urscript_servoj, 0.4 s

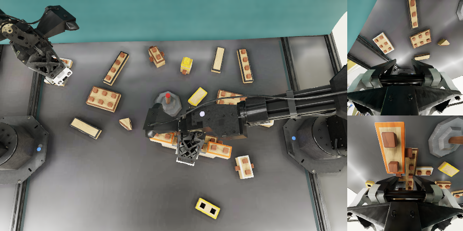R joints -1 17 14 1 60 15, 4 -69 48, -1 -2 -100, 96 -28 0, 45. L joints 47 -19 37 1 70 -2, 182 297 146, 2 -1 -100, -65 -76 -1, 50. Camera -120 -7 704, 29 -2 -96, -3 -100 1
servoj([-0.0164, 0.3032, 0.2425, 0.0147, 1.0501, 0.2576]) # right
rq_move(66) # right
servoj([0.8206, -0.3282, 0.6460, 0.0088, 1.2304, -0.0365]) # left
rq_move(45) # left

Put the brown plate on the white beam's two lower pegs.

servoj([-0.0187, 0.3185, 0.2654, 0.0228, 1.0238, 0.2510]) # right
rq_move(255) # right
